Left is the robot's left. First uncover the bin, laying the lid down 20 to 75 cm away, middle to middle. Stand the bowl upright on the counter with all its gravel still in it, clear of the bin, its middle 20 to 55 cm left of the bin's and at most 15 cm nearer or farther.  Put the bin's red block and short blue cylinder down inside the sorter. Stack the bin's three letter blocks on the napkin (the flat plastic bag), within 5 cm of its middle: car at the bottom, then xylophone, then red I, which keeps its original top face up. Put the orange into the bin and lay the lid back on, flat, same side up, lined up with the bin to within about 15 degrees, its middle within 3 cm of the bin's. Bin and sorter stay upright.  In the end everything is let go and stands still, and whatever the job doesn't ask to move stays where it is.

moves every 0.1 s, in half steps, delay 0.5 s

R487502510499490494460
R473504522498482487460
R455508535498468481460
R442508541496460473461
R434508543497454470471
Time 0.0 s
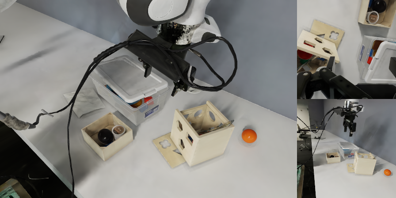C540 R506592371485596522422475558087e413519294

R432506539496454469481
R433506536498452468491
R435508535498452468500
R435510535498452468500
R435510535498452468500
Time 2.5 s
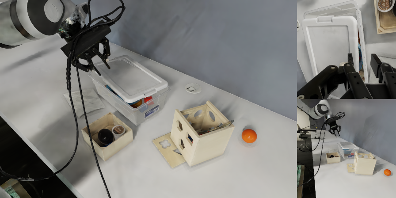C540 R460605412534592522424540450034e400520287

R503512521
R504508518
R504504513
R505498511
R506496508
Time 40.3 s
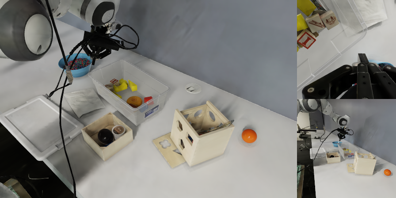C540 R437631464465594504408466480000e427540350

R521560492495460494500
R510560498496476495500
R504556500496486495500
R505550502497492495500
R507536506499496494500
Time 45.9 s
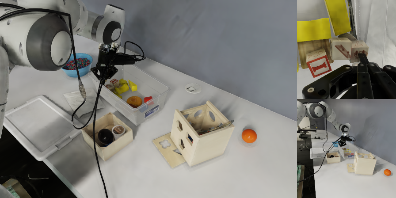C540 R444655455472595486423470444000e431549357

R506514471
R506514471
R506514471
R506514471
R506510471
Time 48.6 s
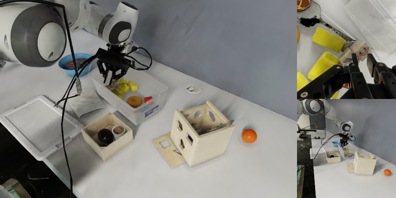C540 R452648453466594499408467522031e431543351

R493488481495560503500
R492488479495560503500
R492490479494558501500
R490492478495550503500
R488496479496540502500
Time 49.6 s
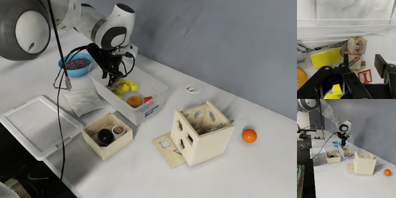C540 R451648454470595510444474578047e427538347

R494504487501506502500
R495502489
R495500489
R497500488
R498500487
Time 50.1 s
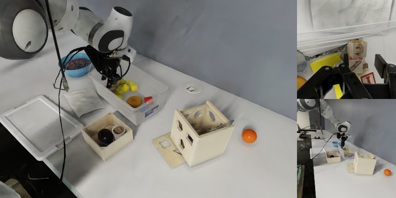C540 R449650453470595511447474581047e426538346

R498498487
R498494490
R497492493
R496492495
R496494497
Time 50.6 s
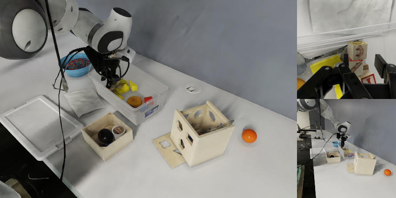C540 R449651453470595511448474582047e426537346

hold
hold
R503504501
R504504503
R504504503
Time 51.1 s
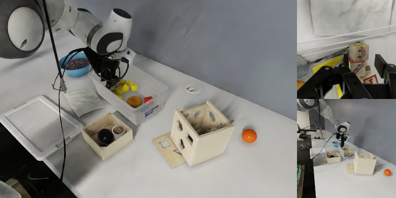C540 R449650452470595512450474582047e426537345

R502502504
R502502504
R502502504
R502502504
R502502504
R502502504
R502502504
R502502504
R502502504
R502502504
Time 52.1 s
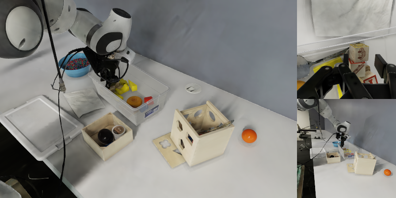C540 R449650452470595512449474582047e425536345

R502502504
hold
hold
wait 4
R496512502504500498500
R493524503505502497500
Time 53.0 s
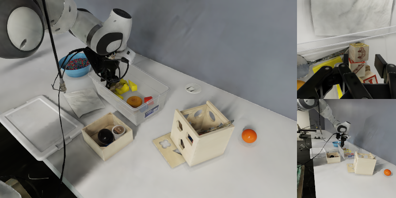C540 R449650452470595512449474582047e426537345

R492524502
R486528498
R484526499503500496500
R484522499
R483522497
R483520497
R485518496
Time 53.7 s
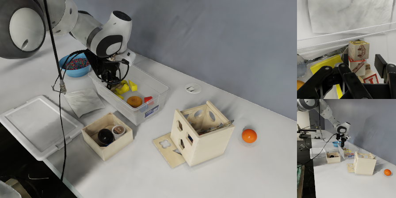C540 R449653453471595514450472582047e426537346

R487518495
R487516495
R487512495
R487510495
R488506494
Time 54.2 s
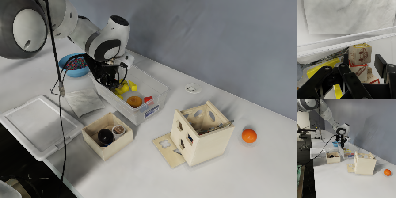C540 R448657454472595515449472582047e426538348

R488504494
R488502494
R490502494
R490500494
R493498494
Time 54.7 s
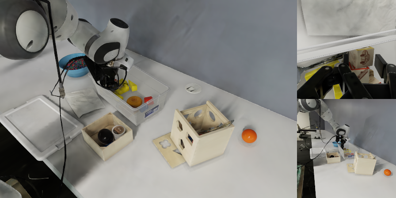C540 R447659454472595515449472582047e426539348

R496496495
R498494496
R500494496
R500494496
R501494497
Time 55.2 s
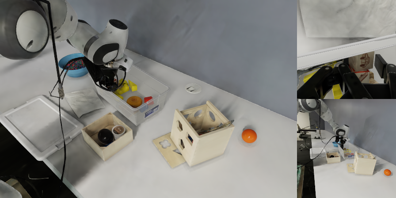C540 R446660454472595515449472581047e425539349

R501496497
hold
hold
hold
hold
hold
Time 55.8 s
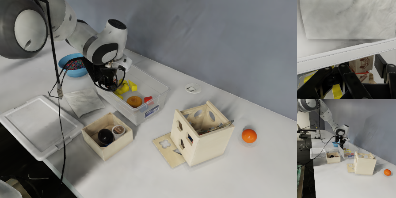C540 R446659454472595515449472581047e425539348

R503502501500502500460
R503502501500502500460
R503502501500500500460
R503502501500500500464
R503502501500500500464
R503502501500500500464
hold
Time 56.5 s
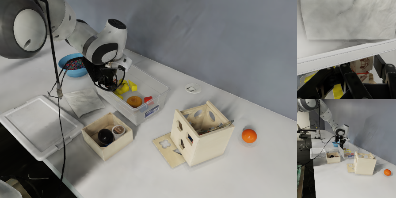C540 R446659453472595515449472581035e425538348

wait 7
R499470503
R499440503
R500406500
R498382496
R498368490
R497368488494502501490
R491366482494504496490
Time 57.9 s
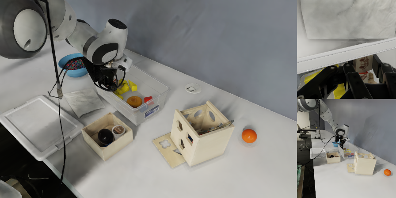C540 R446658454473595516449471581035e425537347

R487368477492504493490
R464398462492504488490
R441428446492504488490
R424456434493504486490
R424500428493502486490
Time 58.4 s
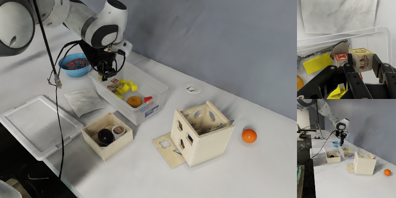C540 R446635455472594518448469580035e422532339

R429532430495504485490
R438556434497504484490
R455550448498506487490
R467558458498504487490
R475564466498504487490
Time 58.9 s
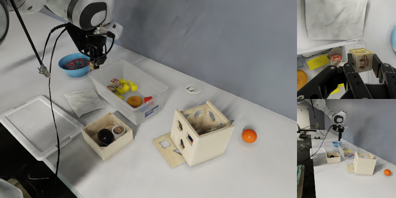C540 R438624450476596517446473580035e418527331

R479574470499504485490
R480560476498504487490
R484562485499504489490
R490556494500504491490
R496556500500504491490
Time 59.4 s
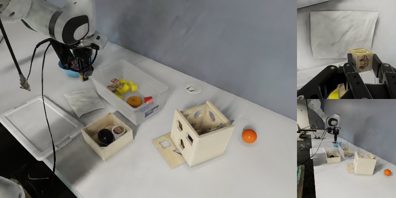C540 R429637442483597516444477580035e415524326

R498552501499504494490
R497538504499504494490
R495530504498504496490
R494524505
R494520505
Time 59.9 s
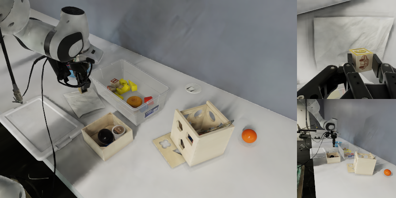C540 R427648439487598516444479580035e414525328

R494520505
R494520505
R494520505
R492518506
R492512506
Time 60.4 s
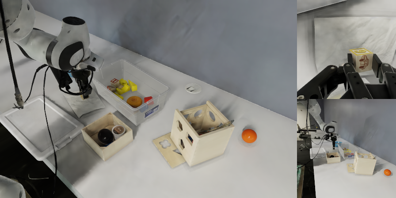C540 R427654438488598515444480580035e415527332

R492506506
R492500506
R492498506
R494498505
R495498503
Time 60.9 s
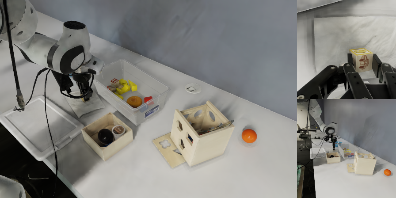C540 R428657438488598515444481581035e415528333

hold
hold
hold
hold
hold
